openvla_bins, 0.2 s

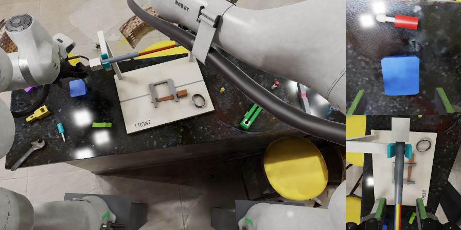R 33 -224 661, 0 31 95, 31 90 -30, 40. L -382 -123 932, 1 32 95, 98 -20 6, 85. Camera 917, -1 -32 -95

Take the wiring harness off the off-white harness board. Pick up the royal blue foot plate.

125 128 132 127 129 131 120 128 128 128 128 128 128 255
